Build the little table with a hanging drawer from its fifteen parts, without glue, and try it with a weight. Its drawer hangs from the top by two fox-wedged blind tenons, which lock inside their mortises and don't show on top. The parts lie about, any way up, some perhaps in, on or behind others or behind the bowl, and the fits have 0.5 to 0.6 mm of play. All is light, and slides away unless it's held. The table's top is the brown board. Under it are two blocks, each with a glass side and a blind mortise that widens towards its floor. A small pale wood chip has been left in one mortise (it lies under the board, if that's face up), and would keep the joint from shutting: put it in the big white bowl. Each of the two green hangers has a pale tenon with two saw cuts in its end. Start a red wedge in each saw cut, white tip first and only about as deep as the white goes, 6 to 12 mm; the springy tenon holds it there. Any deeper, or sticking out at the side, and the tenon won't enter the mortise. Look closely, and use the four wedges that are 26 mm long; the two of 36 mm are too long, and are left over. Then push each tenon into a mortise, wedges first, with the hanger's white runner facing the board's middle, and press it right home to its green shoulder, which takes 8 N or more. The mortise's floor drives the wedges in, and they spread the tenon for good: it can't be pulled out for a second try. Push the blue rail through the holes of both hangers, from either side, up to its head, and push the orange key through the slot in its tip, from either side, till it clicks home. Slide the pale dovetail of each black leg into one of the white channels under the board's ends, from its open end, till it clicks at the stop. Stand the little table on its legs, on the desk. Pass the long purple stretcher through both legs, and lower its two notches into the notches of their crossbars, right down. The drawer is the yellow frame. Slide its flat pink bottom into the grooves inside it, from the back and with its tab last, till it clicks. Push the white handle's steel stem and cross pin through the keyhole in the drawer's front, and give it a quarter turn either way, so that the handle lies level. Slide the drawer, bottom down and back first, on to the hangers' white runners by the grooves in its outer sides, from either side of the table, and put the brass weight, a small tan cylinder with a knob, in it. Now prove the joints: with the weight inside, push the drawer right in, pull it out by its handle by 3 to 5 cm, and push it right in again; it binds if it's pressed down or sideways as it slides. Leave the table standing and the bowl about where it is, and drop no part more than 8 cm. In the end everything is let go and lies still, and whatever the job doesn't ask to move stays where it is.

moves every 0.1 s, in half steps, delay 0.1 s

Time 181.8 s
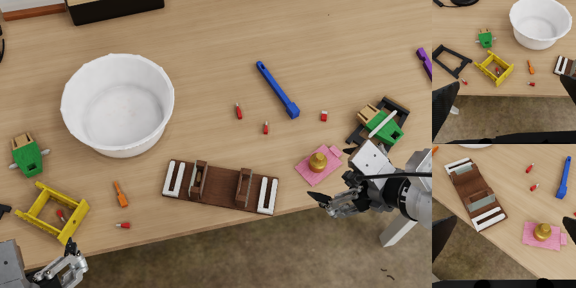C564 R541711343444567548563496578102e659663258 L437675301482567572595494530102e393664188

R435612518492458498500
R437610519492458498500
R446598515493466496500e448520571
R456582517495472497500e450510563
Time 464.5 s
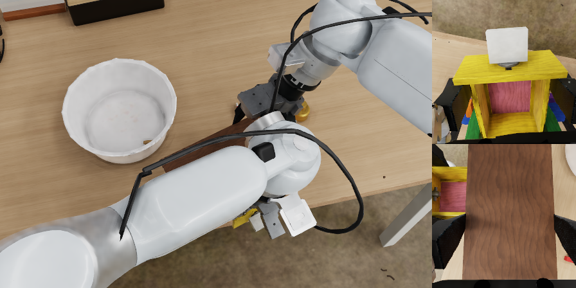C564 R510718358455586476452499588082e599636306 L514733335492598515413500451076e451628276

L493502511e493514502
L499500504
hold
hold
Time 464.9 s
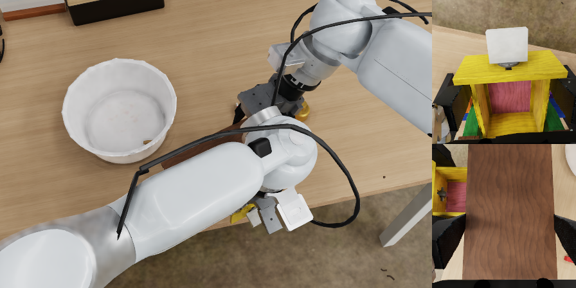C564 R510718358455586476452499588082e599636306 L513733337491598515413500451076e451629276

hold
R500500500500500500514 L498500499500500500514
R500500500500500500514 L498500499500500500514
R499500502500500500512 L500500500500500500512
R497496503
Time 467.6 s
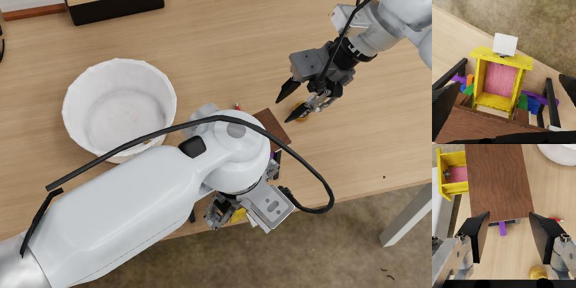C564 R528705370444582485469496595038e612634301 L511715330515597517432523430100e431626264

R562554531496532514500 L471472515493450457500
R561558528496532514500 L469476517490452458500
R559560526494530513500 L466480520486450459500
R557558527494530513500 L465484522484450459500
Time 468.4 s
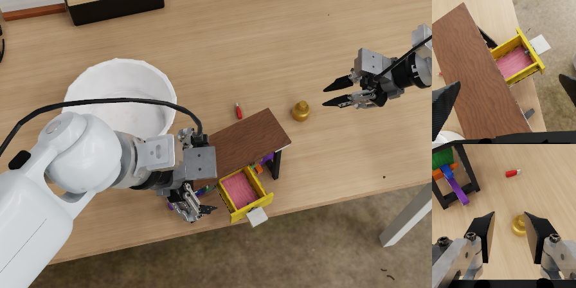C564 R550722388427567514516497599031e631648293 L499705338557578526514521403100e407645245

R503566521496516507500 L460510535486460465500
R502554515497512505500 L461518531487466470500
R499532504497506503500e500526500 L471520523489474479500e489518480
R499522496e502518499 L472520520493480486500e491506485
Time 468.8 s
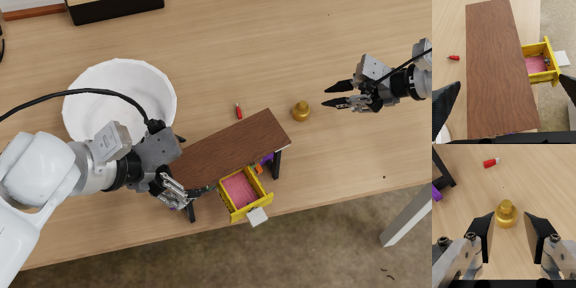C564 R552732393426563522527499596031e631654294 L492706345567566535543504410100e402654238

R499512496 L485512510498490493500
R502514494 L490508506
R502516494 L497504503
R502516494 L497502503
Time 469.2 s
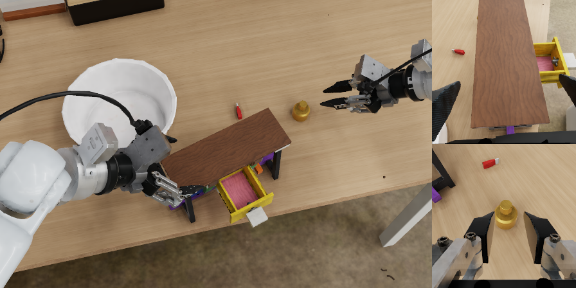C564 R551732393425563522528499596031e631656294 L490708346567564538549500413100e401654236

R501510496 L497502503
R501506498 L497502503
hold
hold
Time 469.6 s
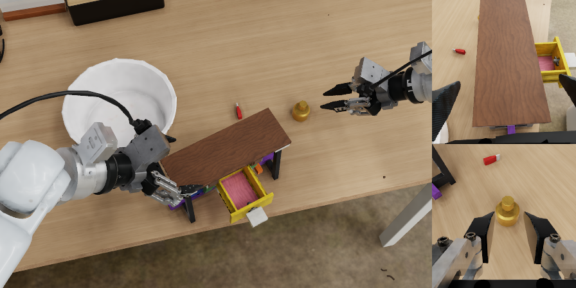C564 R552734393426563521528500596031e631656294 L490708347567564538549500413100e401654237

hold
hold
R480516505 L514516508
R463532509 L531530516
R455536507 L537534516
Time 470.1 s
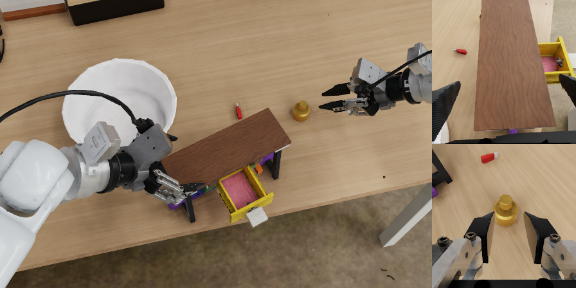C564 R550736394426564522528500596031e630657295 L492710348567564538549500413100e402655238

R463532509 L531530514
R477520508 L518520511
R484510504 L511512505e507486512
R493502504 L503504505e504480507
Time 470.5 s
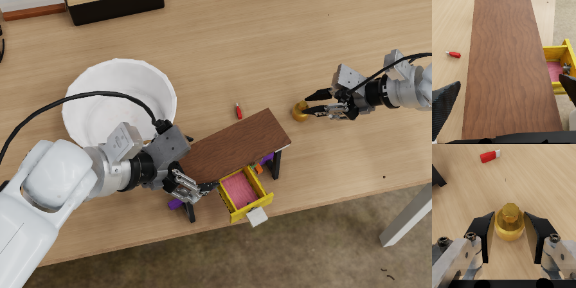C564 R543742395426564521527500596031e625660298 L497715351567564538549500413100e405657243

R493500502
R496498501500500500468 L499500502500500500460
R496498501500500500468 L500498500500500500460
R496498501500500500481 L500498500500500500460
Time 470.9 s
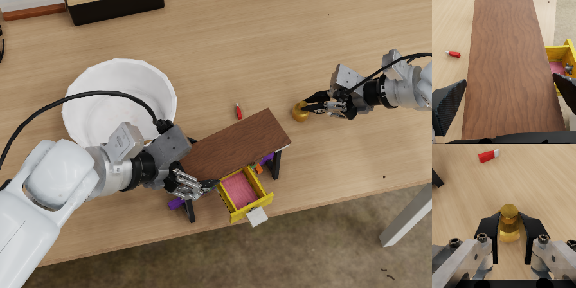C564 R543742395426564521528500596018e624661298 L497716351567564538549500413086e405655244

R496498501500500500484 L500498500500500500460
R498498501500500500484 L500498500500500500460
R498498499500500500484 L500498500500500500460
hold
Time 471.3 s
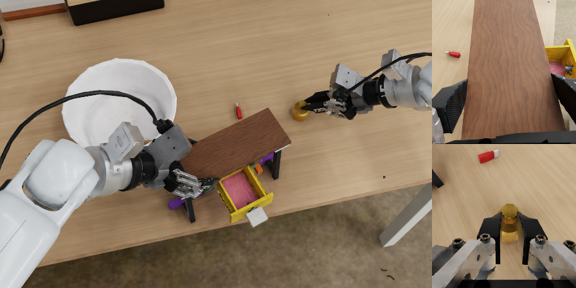C564 R543742395426564522528500596016e625660298 L497716351567564538549499413082e405655244

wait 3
R501470498
R501442498
R501428471497496497490
R501434440492494492490
R499448419489492489490
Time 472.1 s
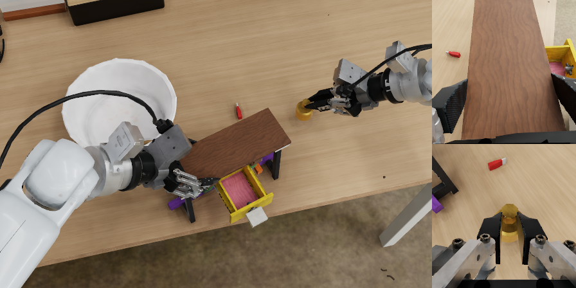C564 R544735390428567518527503596016e628655296 L497716351567564538549499413082e405655244

R494452412489490489490
R495454410490488489490e540478465
R497454410494488490490e541484463
R488450412497488495490
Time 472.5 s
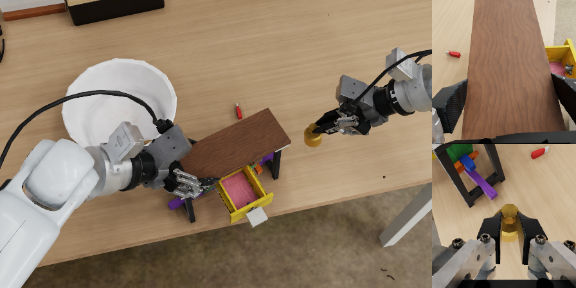C564 R545728372435576507522510597016e636648289 L497716351567564538549499413082e405655244

R484450411497486497490
R475450415498488501490
R467448421498490506490
R452442430499492510490
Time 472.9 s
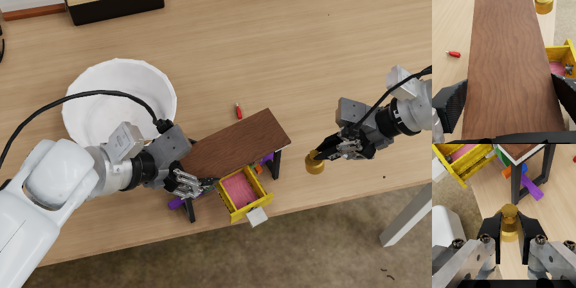C564 R542720353436577499514513598016e643645282 L497716351567564538549499413082e405655244

R444436440501492511490
R439438441509488515490
R437442440514486518490
R430464453518486519490
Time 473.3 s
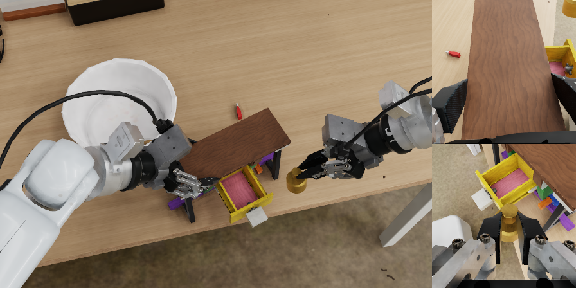C564 R531710340430572496507512599016e646645279 L497716351567564538549499413082e405655244

R417482468522488518490
R426514491515494512490
R434534507506500508490
R454534519503504505490
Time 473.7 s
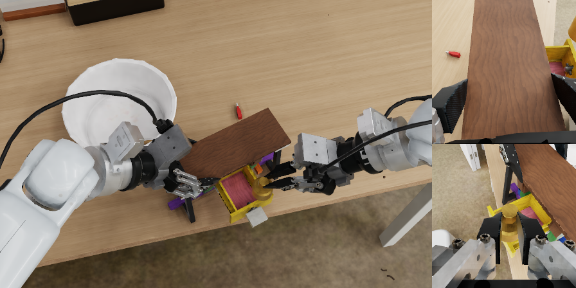C564 R516708336423564501501499600016e645646280 L497716351567564538549499413082e405655244

R468526519
R484512514
R494502507
R501498504
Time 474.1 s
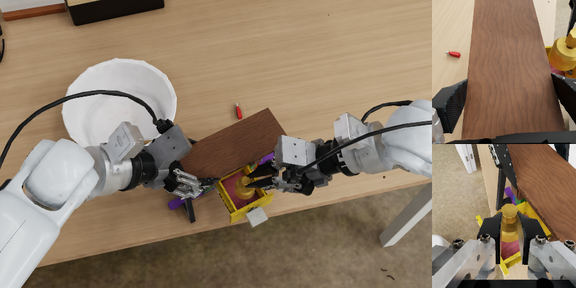C564 R510713339423563503502498600016e641648285 L497716351567564538549499413082e405655244

R499498504
R499498504
R499498504
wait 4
R497510505502500501490
R493518511
R497526505
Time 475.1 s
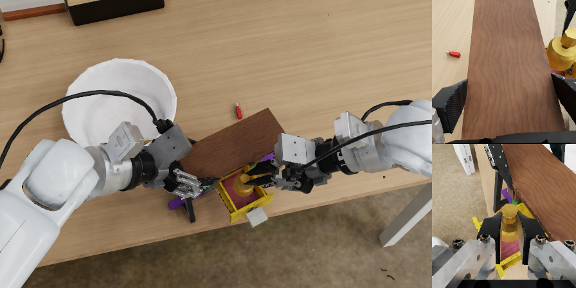C564 R509713340422562503502497600016e641648285 L497716351567564538549499413082e405655244

R499528502
R502528501
R500526500
R500518500
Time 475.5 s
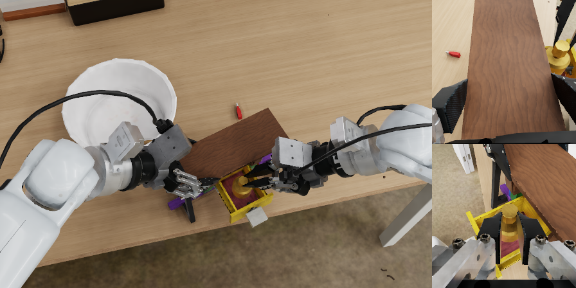C564 R509718341422562503502497600016e640649286 L497716351567564538549499413082e405655244

R501516498
R501516498
R501518498
R499518498
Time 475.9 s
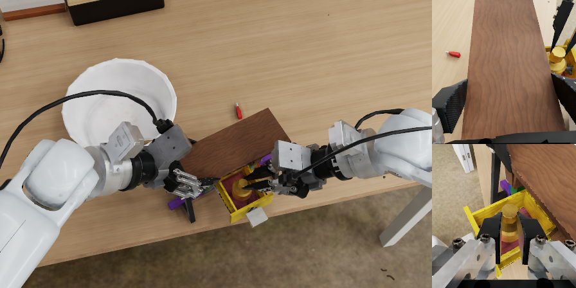C564 R509721341422562503502497600016e640650286 L497716351567564538549499413082e405655244

R500518500
R501518498
R501514498e502512499
R501508498e502510499
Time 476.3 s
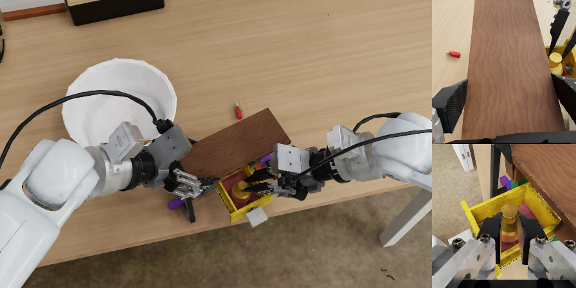C564 R509724341422563503502497600016e639651287 L497716351567564538549499413082e405655244

hold
hold
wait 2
R502502501502500501514
R500500500502500501511
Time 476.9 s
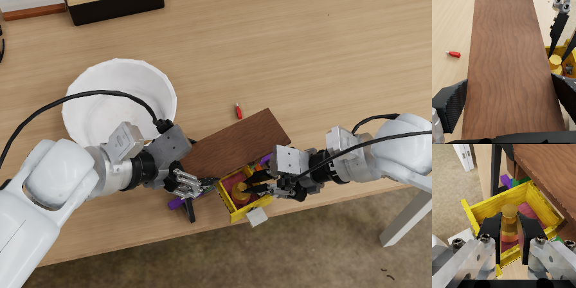C564 R509724341422563503502497600017e639653287 L497716351567564538549499413082e405655244

R499500498500500500509
R499502496
hold
hold
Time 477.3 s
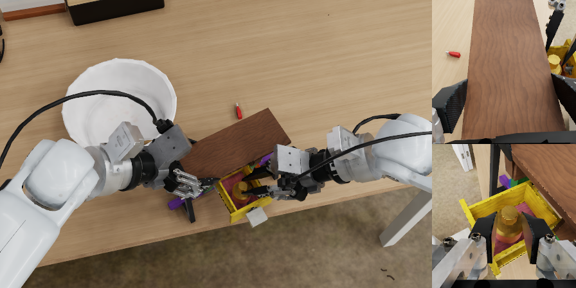C564 R509724341422562504502496600026e640652286 L497716351567564538549499413082e405655244

hold
R525480498
R550460497
R556450507
R544452505
R522470504
